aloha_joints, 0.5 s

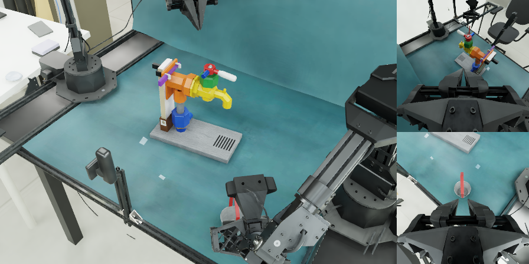R joints 74 16 22 -36 80 138, -254 -267 88, 52 47 -71, 66 -75 -1, 25. L joints 45 -2 8 -54 84 92, 137 98 291, -53 -61 -59, -76 65 1, 0. Camera -682 -439 796, 61 40 -69, 55 -84 0
[0.792, -0.033, 0.136, -0.942, 1.464, 1.609, 0.00, 1.293, 0.272, 0.377, -0.633, 1.401, 2.414, 0.37]

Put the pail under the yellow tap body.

[0.792, -0.033, 0.136, -0.942, 1.464, 1.609, 0.00, 1.260, 0.290, 0.419, -0.659, 1.340, 2.431, 0.39]
